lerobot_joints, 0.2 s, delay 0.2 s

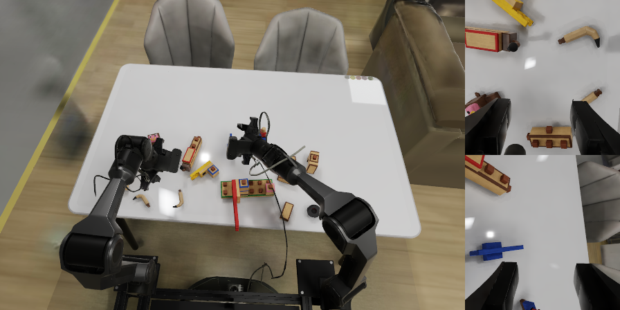R joints 36 106 -79 -23 5 -36, 438 25 177, 70 47 -54, 66 -10 75, 43. L joints -3 85 -68 1 68 91, 294 272 169, 24 -1 -97, -96 17 -24, 47. Camera -101 13 960, 51 4 -86, 7 -100 0
{"right_j1.pos": 36.1, "right_j2.pos": 106.2, "right_j3.pos": -78.6, "right_j4.pos": -23.1, "right_j5.pos": 5.4, "right_j6.pos": -36.0, "right_grip.pos": 45, "left_j1.pos": -2.9, "left_j2.pos": 85.1, "left_j3.pos": -68.1, "left_j4.pos": 1.3, "left_j5.pos": 67.8, "left_j6.pos": 91.3, "left_grip.pos": 49}

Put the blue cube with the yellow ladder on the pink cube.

{"right_j1.pos": 38.9, "right_j2.pos": 109.0, "right_j3.pos": -83.2, "right_j4.pos": -15.5, "right_j5.pos": 13.6, "right_j6.pos": -26.0, "right_grip.pos": 45, "left_j1.pos": -2.9, "left_j2.pos": 85.1, "left_j3.pos": -68.1, "left_j4.pos": 1.3, "left_j5.pos": 67.7, "left_j6.pos": 91.1, "left_grip.pos": 50}
